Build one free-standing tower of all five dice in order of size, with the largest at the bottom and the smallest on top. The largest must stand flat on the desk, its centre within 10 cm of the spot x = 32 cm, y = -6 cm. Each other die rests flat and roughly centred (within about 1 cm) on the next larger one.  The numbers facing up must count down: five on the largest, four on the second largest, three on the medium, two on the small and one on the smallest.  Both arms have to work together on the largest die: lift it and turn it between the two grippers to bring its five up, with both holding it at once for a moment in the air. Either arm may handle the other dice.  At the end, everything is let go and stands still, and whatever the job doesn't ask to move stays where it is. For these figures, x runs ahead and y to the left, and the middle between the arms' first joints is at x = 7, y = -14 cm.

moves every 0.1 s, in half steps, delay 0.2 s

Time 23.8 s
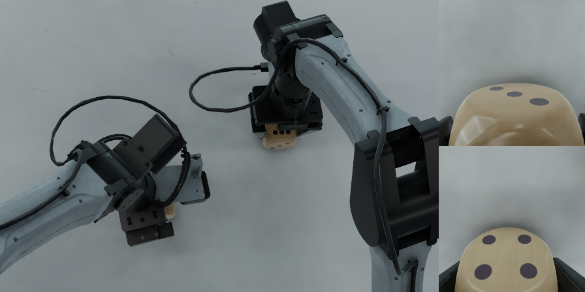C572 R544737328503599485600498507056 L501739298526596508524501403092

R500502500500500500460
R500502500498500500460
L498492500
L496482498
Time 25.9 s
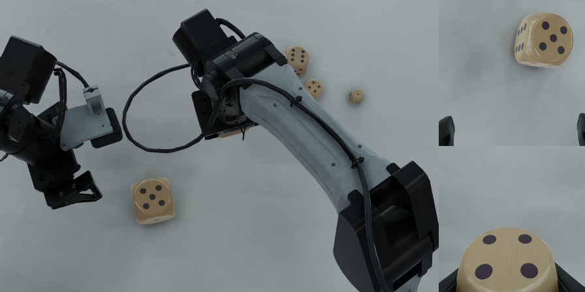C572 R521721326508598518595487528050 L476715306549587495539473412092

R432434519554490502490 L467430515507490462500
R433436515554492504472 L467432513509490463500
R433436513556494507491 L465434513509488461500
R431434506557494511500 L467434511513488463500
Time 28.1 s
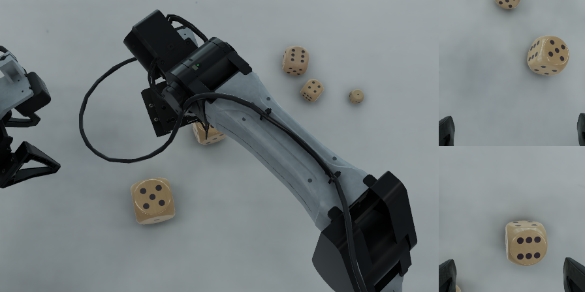C572 R508715330503596528593487533080 L463705313569572505544464418092

R519528486466498499500
R519524489470498500500
R519524491472498500500
R519524491474498498500
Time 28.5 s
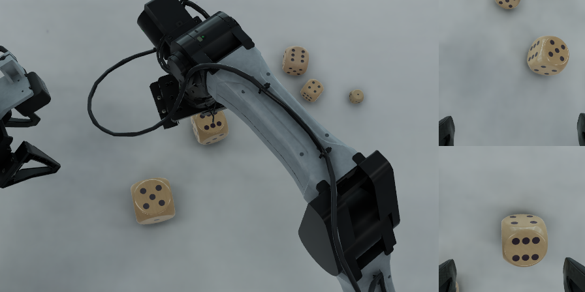C572 R510719331503599514594493533080 L463705313569572505544464418092

R519524491474498498500
R519524491474498498500
R517520489478498498500
R515516487482498499500
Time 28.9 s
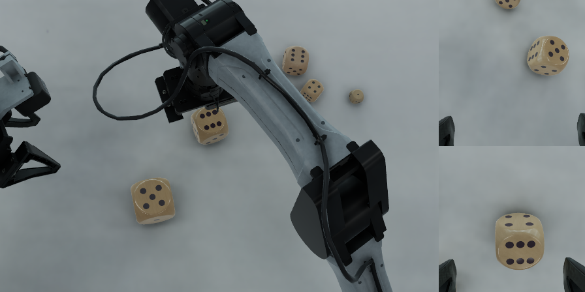C572 R512721332503600505594496533080 L463705313569572505544464418092

R511512485486496499500
R507508489490496499500
R507508491492498499500
R507508493492498499500
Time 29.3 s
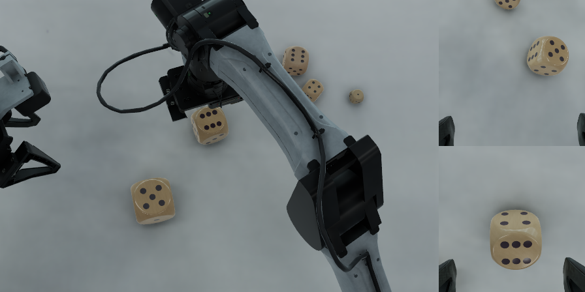C572 R513722332503600500594497533080 L463705313569572505544464418092

R506508495494498500500
R504508496
R502506498
R502504498
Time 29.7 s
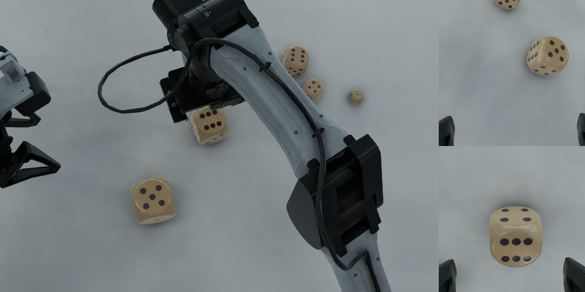C572 R514722331503600498594498534080 L463705313569572505544464418092

R500504498
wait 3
R506518495496500498500
R511532491
R513546491496502498500
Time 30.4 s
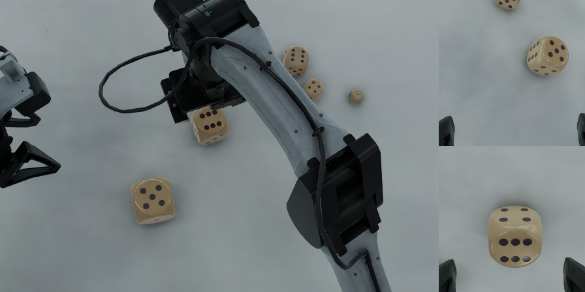C572 R514722331503600497594498534080 L463705313569572505544464418092

R508546499
R497534510506502504500
R493528513509500507500
R489520515511500507500
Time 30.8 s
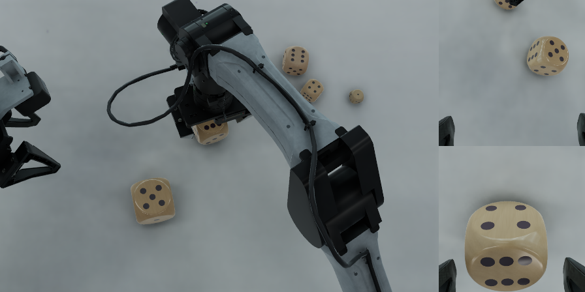C572 R517732327508599490594496534080 L463705313569572505544464418092

R491518511509500507500
R491504513509500507500
R491496513509500507500
R491488511507500507500
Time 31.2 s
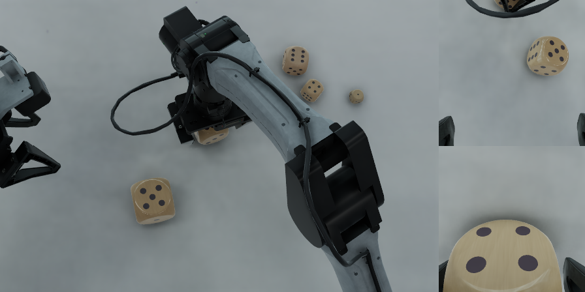C572 R517739327507599491594497534080 L463705313569572505544463418092

R493486507508500505500
R495484508506500504500
R496482506506500504500
R496480506506500504500
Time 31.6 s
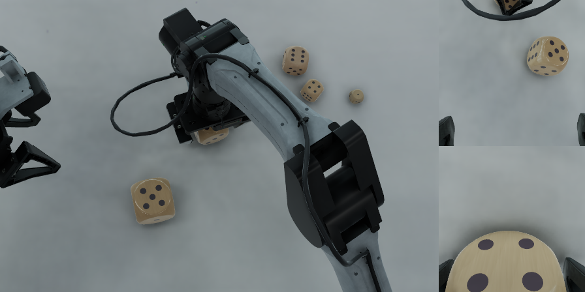C572 R516740328506599492594497534080 L463705313569572505544463418092

R496480506506500504500
R498480506506500502460
R498480506506500502460
R498480506504500502460
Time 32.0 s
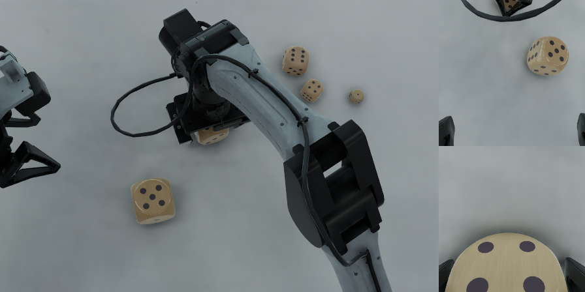C572 R516741328506600492594497534070 L463705313569572505544463418092

R498482504504500502460
R500488504502500502460
R500492502502500500460
R500488500
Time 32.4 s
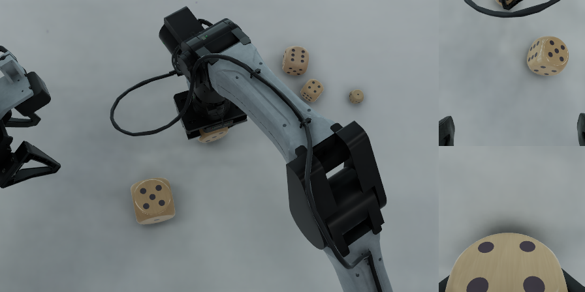C572 R516739329505600494594498534050 L463705313569572505544463418092

R500482500
R498466498
R494448500504498500490
R480438496516494501490
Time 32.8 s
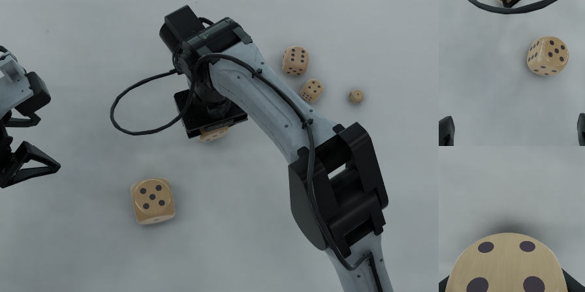C572 R516738328504600494594498534050 L463705313569572505544463418092

R469434491526488502490
R457434484536484501490
R445440484544482502490
R443446487548482502490
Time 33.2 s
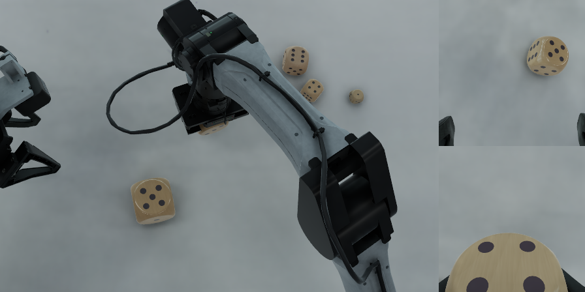C572 R514728328503600501593497536050 L463705313569572505544463418092

R446446498550486504490
R450440504552490506490
R449436508553492508490
R449432506553494510490
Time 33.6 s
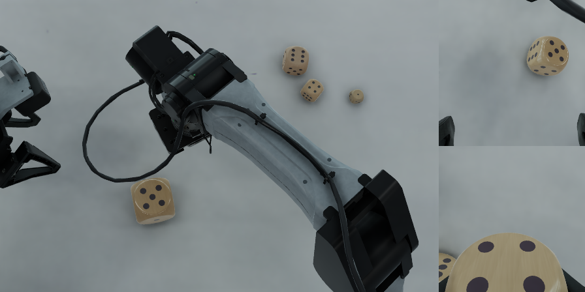C572 R507719321500598521588490547050 L463705313569572505544463418092

R448428504553496512490
R448426502553498514490
R450424502553500516490
R452422498555500518490
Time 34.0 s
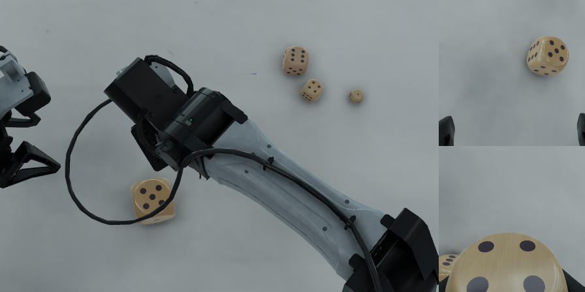C572 R501709318493590543584483551050 L463705313569572505544463418092

R452420498554502522490
R454422494556504527490
R454420492558504531490
R459430489558506533490
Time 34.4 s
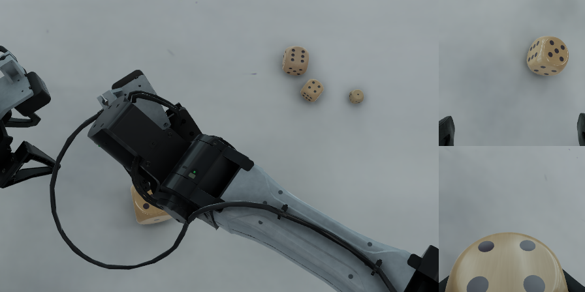C572 R495700313484578561583477551050 L463705313569572505544463418092

R461434489557508537490
R467448489557510543490
R473458488556510547490
R481478486554512551490
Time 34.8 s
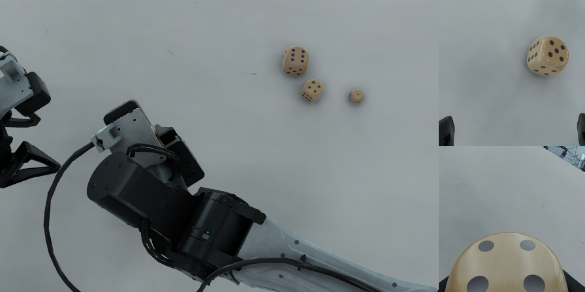C572 R491694308475560576584475548050 L463705313569572505544463418092

R485488485552514554490
R491502487548514556490
R495510490541514558490
R498514496536514557490
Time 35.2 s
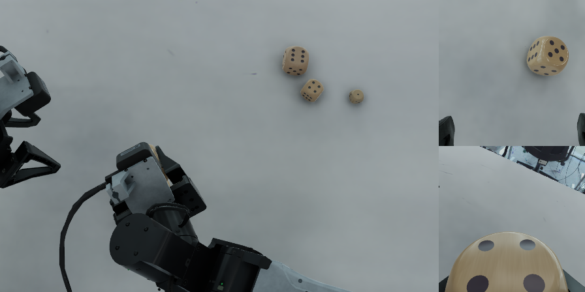C572 R491701302468540586588477543050 L463705313569572505544463418092

R498524498532514555490
R496512500523510542490
R498510500519508538490
R498502500517508537490
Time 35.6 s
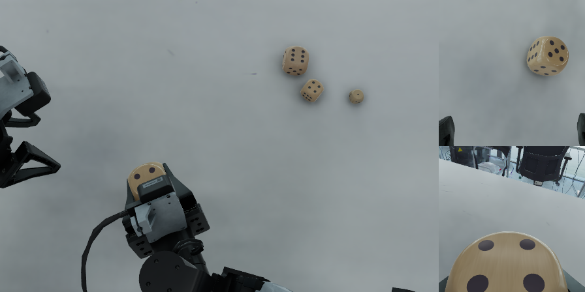C572 R493710300466522591592486537050 L463705313569572505544463418092

R502516498513508533490
R502518496508506523490
R502512496509506519490
R498506498507504519490
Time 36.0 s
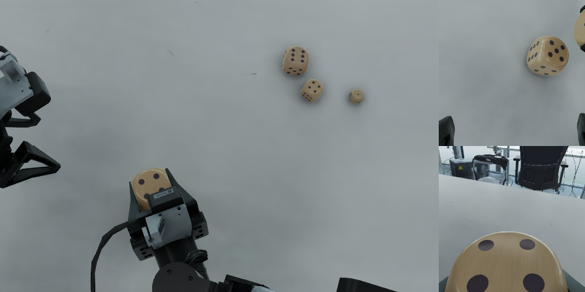C572 R493714300466513593594494535050 L463705313569572505544463418092

R500518498505504514490
R502526496503504510490
R502524496503504508490
R502522496503504508490
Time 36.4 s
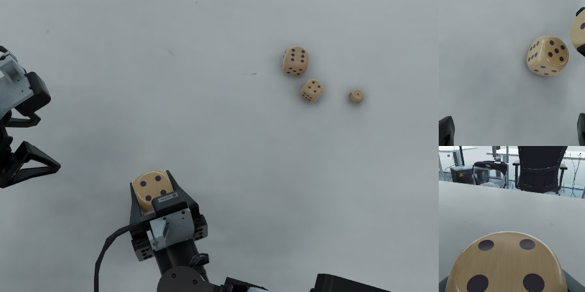C572 R493716301466510594594498534050 L463705313569572505544463418092

R500524496503502508490
R500524496504502506490
R502520496502502506490
R502514496502502506490
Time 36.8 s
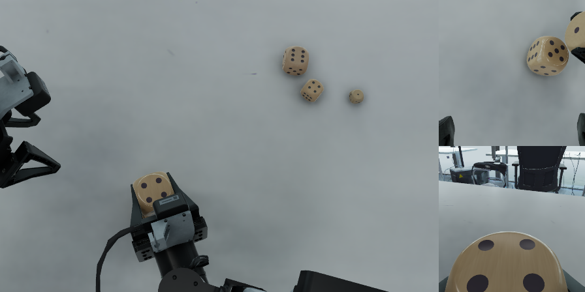C572 R493718301467509594594499534050 L463705313569572505544463418092

R500508496502502506490
R500508498502502506490
R500510496502502506490
R500510496502502506490
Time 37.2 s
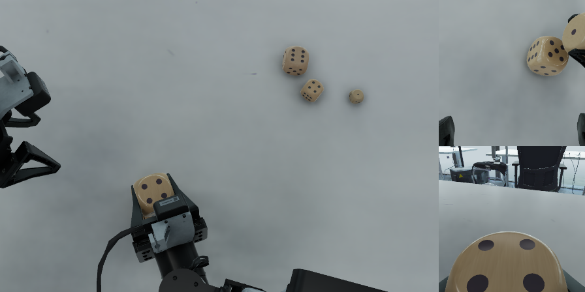C572 R493719301467509594594499534050 L463705313569572505544463418092

R500508498
R502504498
hold
hold
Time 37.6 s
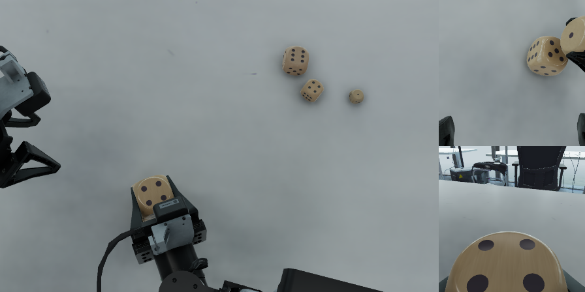C572 R493720300467508594594499533050 L463705313569572505544463418092

hold
hold
hold
R496510506
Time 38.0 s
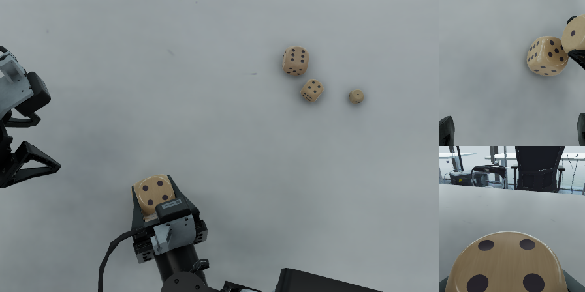C572 R493720300467507594595501533050 L463705313569572505544463418092

R493514513
R491520515498500502490
R485516517
R485508515499498508490
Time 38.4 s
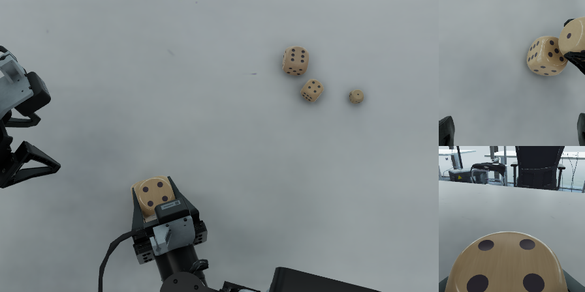C572 R493723300468508594595499533050 L463705313569572505544463418092

R485504513499498508490
R487502509501498508490
R487500509501498508490
R487502507500498506490
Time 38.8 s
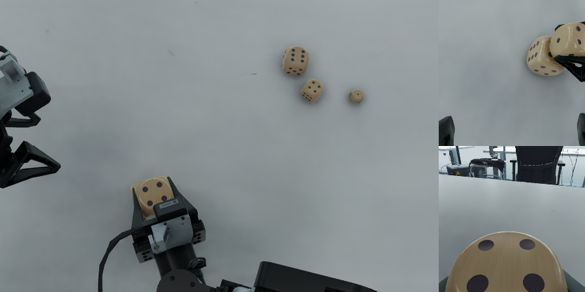C572 R493726301468509594595499532050 L463705313569572505544463418092

R489502507
R489504507
R489504507
R489504507
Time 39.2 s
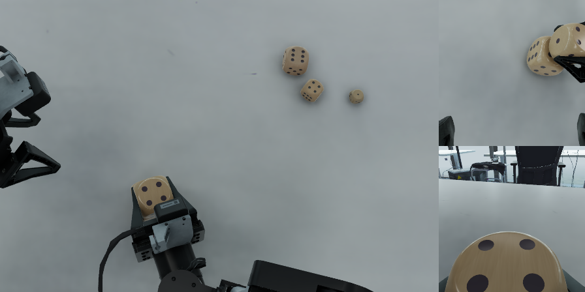C572 R492726301468507594595501532050 L463705313569572505544463418092

R491504507
R491504507
R492504505
R496504502500498498531
R498504500500498498531
R500504500500498498527
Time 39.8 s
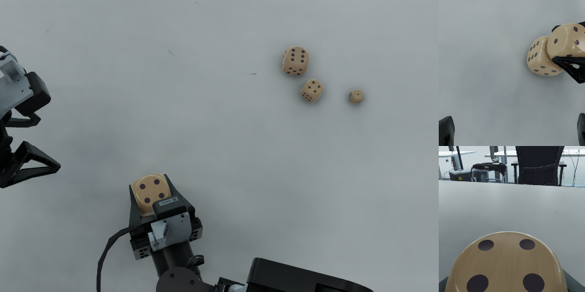C572 R491726302467507594595503532051 L463705313569572505544463418092

hold
hold
hold
R505494490
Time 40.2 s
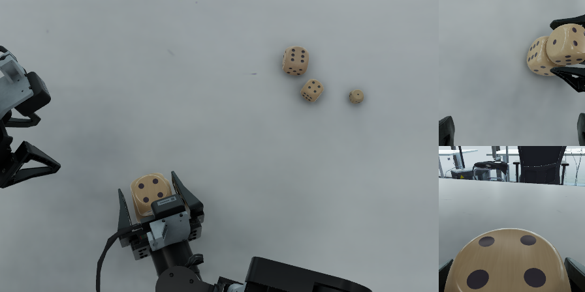C572 R491727302466508594594502534080 L463705313569572505544463418092

R507492483
R515486465
R522478452
R527458442500504502500
R529440442498506506500
R532424454492510505500
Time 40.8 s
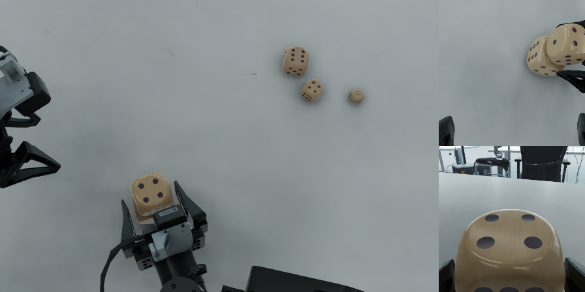C572 R493727297465509593594499535080 L463705313569572505544463418092

R533422465488512501500
R533428485482514495490
R532438499477514488490
R527446508473512486494
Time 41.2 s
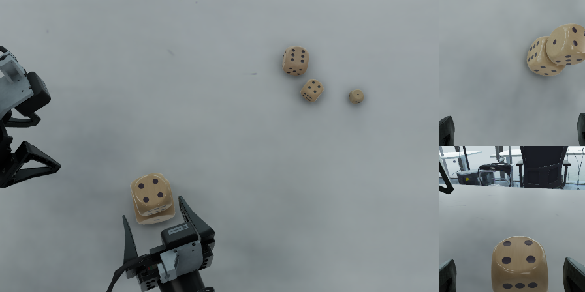C572 R494713290465510593594506534078 L463705313569572505544463418092

R531450513469512483500
R542462523463512481500
R548468528457512480500
R557484537453512480500
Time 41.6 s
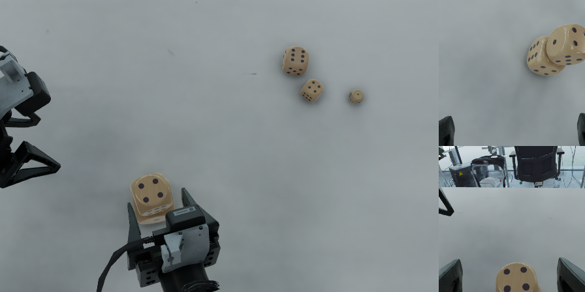C572 R496700291470520593595511529070 L463705313569572505544463418092

R561496539451510482500
R567516540451508484500
R565526537451508486500
R557530535455506490500
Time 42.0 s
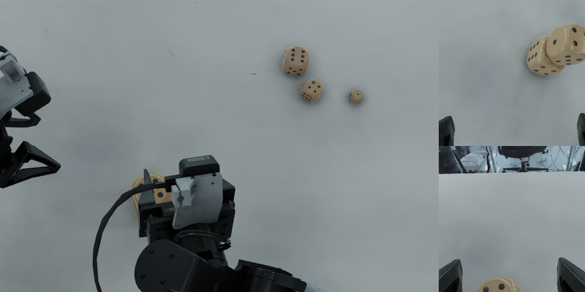C572 R502694300479541589598510519070 L463705313569572505544463418092

R549530536458504495500
R543538536462502495500
R539546535464502493500
R535544535466502493500
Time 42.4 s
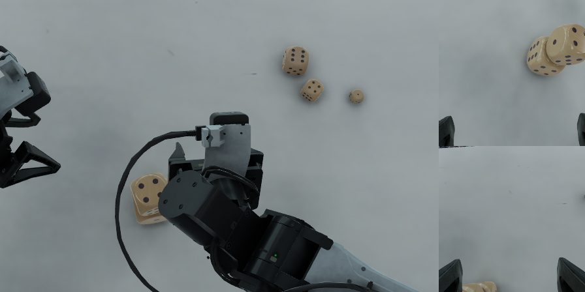C572 R512697308487559579599509510070 L463705313569572505544463418092

R531538537470500496500
R533536539472498496500
R533534541474498496500
R533534543476498496500
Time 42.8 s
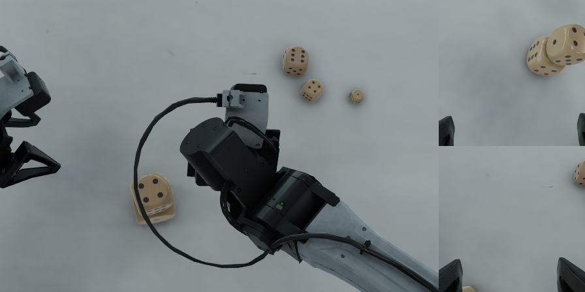C572 R519704316492572568600508503070 L463705313569572505544463418092

R531532543476498496500
R531532541478498496500
R531530543478498496500
R533530543478498496500
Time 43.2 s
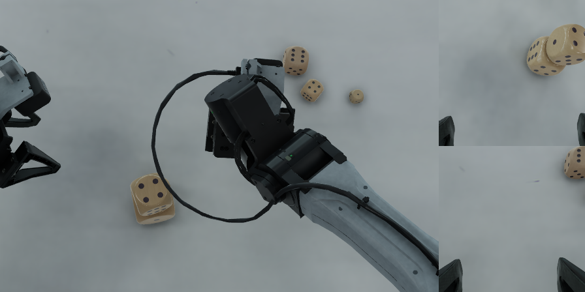C572 R525711325496581559600507498070 L463705313569572505544463418092

R534530545478498496500
R537530543478498496500
R537528543476498496500
R539526543476498496500
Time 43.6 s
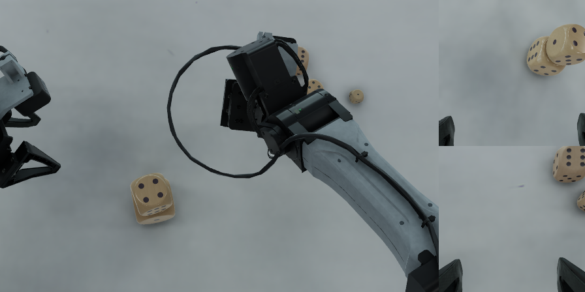C572 R531716334498587550600506494070 L463705313569572505544463418092

R539526543476498496500
R541524539476498496500
R541524537474498496500
R541522535474498494500
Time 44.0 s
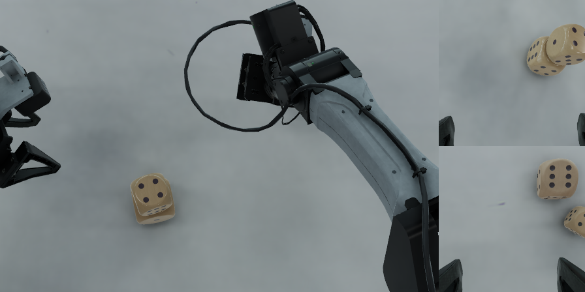C572 R538721344500591541599505490070 L463705313569572505544463418092

R538518529476498494500
R531514515478496494500
R526510506480496496500
R522508504482496497500
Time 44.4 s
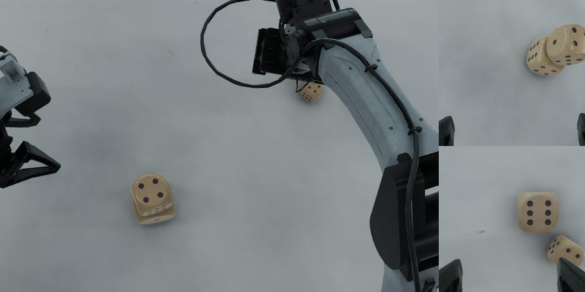C572 R544724353502595532599503487070 L463705313569572505544463418092

R518506503484496497500
R516506499484496497500
R514508497484496497500
R513506493486498497500
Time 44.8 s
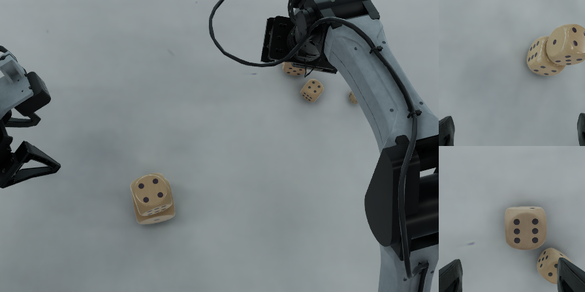C572 R548725357502596527599502486070 L463705313569572505544463418092

R512506495488498497500
R512506495488498497500
R512504499488498497500
R510504495490496497500
